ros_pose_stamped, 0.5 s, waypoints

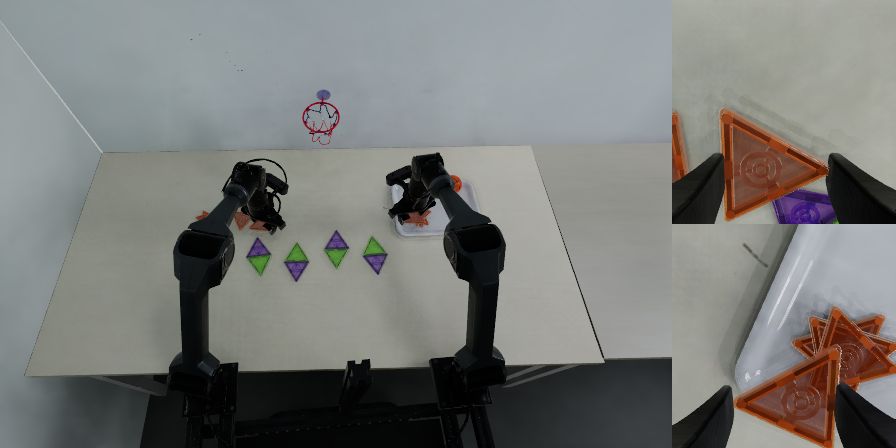R 441 -222 64, -1 0 -100, 47 -88 -1, 59. L 431 196 41, -3 0 -100, -62 -78 2, 59. Camera -126 21 1024, 49 -3 -87, -2 -100 2
right_pose: {position: {x: 0.4406, y: -0.2222, z: 0.0644}, orientation: {x: -0.971, y: -0.240, z: 0.003, w: 0.003}}
right_gripper: {position: 0.0589}
left_pose: {position: {x: 0.4310, y: 0.1962, z: 0.0407}, orientation: {x: 0.945, y: -0.328, z: -0.013, w: 0.007}}
left_gripper: {position: 0.0588}

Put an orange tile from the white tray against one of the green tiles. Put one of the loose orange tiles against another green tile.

right_pose: {position: {x: 0.3912, y: -0.1657, z: 0.0516}, orientation: {x: -0.742, y: -0.669, z: 0.031, w: 0.020}}
right_gripper: {position: 0.0519}
left_pose: {position: {x: 0.3694, y: 0.0778, z: 0.0363}, orientation: {x: 0.745, y: -0.667, z: -0.023, w: 0.026}}
left_gripper: {position: 0.0525}
